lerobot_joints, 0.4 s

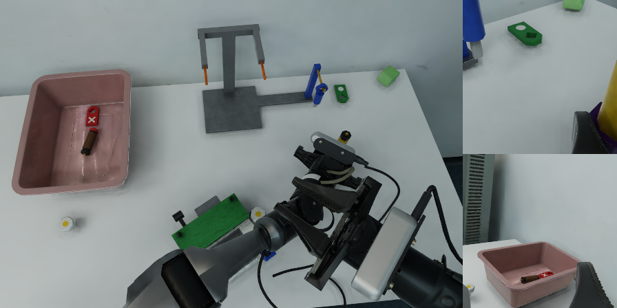R joints 34 50 -20 -29 -33 15, 217 -92 318, 66 75 7, 72 -66 20, 33. L joints -59 157 -126 -74 -21 65, 407 -276 48, 72 -60 -35, -64 -76 -1, 29. Camera 95 1 703, 45 -5 -89, -12 -99 0
{"right_j1.pos": 34.1, "right_j2.pos": 50.0, "right_j3.pos": -20.5, "right_j4.pos": -28.7, "right_j5.pos": -32.8, "right_j6.pos": 14.9, "right_grip.pos": 33, "left_j1.pos": -59.4, "left_j2.pos": 157.2, "left_j3.pos": -125.9, "left_j4.pos": -73.5, "left_j5.pos": -20.5, "left_j6.pos": 64.8, "left_grip.pos": 29}

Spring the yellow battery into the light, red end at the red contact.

{"right_j1.pos": 34.1, "right_j2.pos": 50.0, "right_j3.pos": -20.5, "right_j4.pos": -28.7, "right_j5.pos": -32.8, "right_j6.pos": 14.9, "right_grip.pos": 32, "left_j1.pos": -56.7, "left_j2.pos": 148.6, "left_j3.pos": -119.4, "left_j4.pos": -67.6, "left_j5.pos": -22.7, "left_j6.pos": 61.3, "left_grip.pos": 16}
